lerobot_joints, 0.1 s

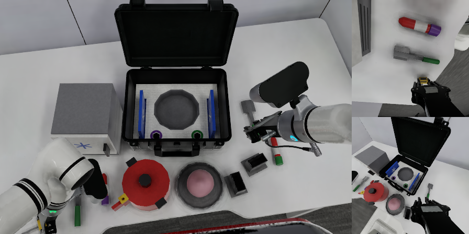R joints 35 71 -135 -115 47 63 45, 352 -176 197, 38 19 -90, 45 -89 0, 21. L joints -36 -108 136 59 -29 -89 27, 225 345 23, -15 47 -87, -95 -31 0, 29. Camera 107 26 827, 42 -5 -91, -11 -99 0
{"right_j1.pos": 34.8, "right_j2.pos": 71.0, "right_j3.pos": -135.4, "right_j4.pos": -115.5, "right_j5.pos": 47.4, "right_j6.pos": 62.6, "right_j7.pos": 44.7, "right_grip.pos": 35, "left_j1.pos": -35.8, "left_j2.pos": -108.0, "left_j3.pos": 135.9, "left_j4.pos": 59.5, "left_j5.pos": -29.1, "left_j6.pos": -89.3, "left_j7.pos": 27.2, "left_grip.pos": 48}

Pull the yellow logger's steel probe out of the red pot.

{"right_j1.pos": 35.3, "right_j2.pos": 72.4, "right_j3.pos": -135.9, "right_j4.pos": -115.7, "right_j5.pos": 46.1, "right_j6.pos": 63.7, "right_j7.pos": 46.1, "right_grip.pos": 75, "left_j1.pos": -36.3, "left_j2.pos": -109.0, "left_j3.pos": 136.1, "left_j4.pos": 57.3, "left_j5.pos": -28.8, "left_j6.pos": -88.0, "left_j7.pos": 27.7, "left_grip.pos": 1}
